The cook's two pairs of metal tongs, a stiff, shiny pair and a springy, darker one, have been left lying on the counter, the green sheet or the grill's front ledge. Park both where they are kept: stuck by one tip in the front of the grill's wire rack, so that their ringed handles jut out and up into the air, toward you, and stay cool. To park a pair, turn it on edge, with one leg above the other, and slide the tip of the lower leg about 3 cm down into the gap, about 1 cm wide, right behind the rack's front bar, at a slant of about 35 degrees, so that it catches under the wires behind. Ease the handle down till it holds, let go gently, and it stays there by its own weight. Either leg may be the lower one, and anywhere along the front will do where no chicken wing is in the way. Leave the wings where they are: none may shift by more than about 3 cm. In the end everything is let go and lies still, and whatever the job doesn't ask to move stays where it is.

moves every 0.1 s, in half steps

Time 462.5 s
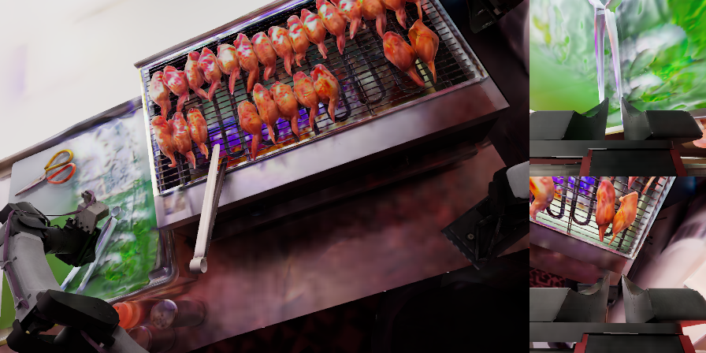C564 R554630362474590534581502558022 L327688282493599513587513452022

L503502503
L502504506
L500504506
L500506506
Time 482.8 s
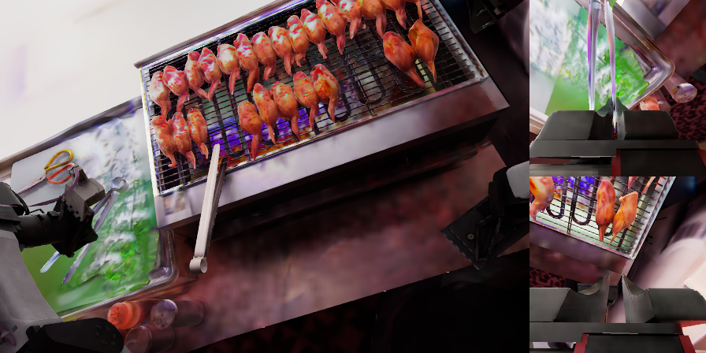C564 R554630362474590534581502558022 L360653288514593533576511436004

L634378543550532493498
L624394539546532494498
L612412530539530492498
L600426525535526493498
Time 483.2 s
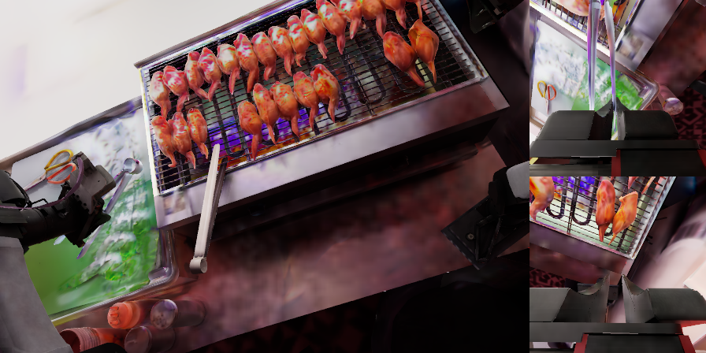C564 R554630362474590534581502558022 L377641295522585548567522429004

L573444516528520495498
L578442512526520495498
L584438513528522495498
L595434516532526496498
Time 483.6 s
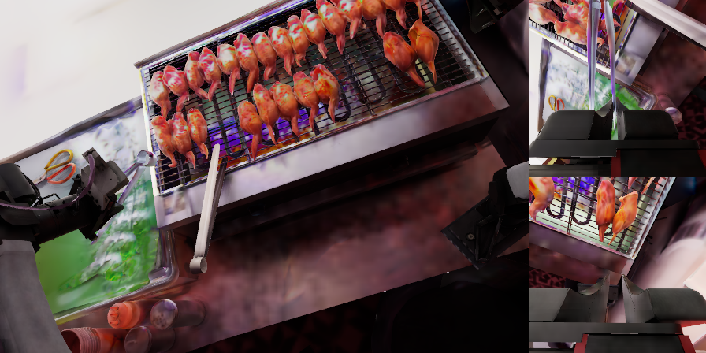C564 R554630362474590534581502558022 L387637298528580553561527425004

L579438510528520497498
L581440507526520495498
L585444508528522495498
L598444509528526495498
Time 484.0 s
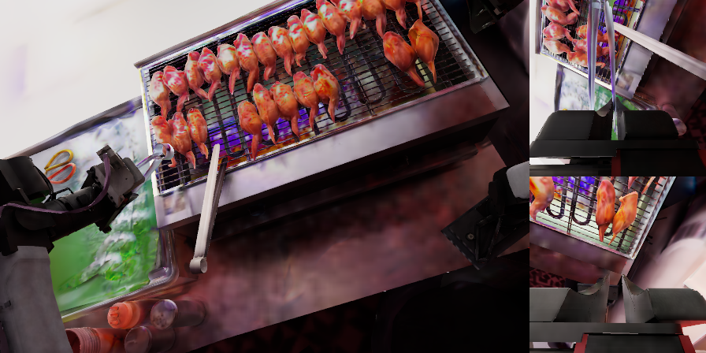C564 R554630362474590534581502558022 L398633302534574557553535423004

L581448501523520494498
L581446501523520492498
L586448504525522491498
L599450505527524491498
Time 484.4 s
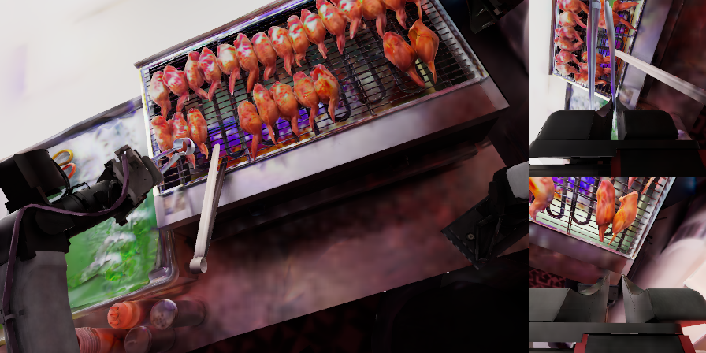C564 R554630362474590534581502558022 L410630305541569560545542421004

L582454498521520492498
L581452495520520490498
L584452498523522492498
L596452501525524491498
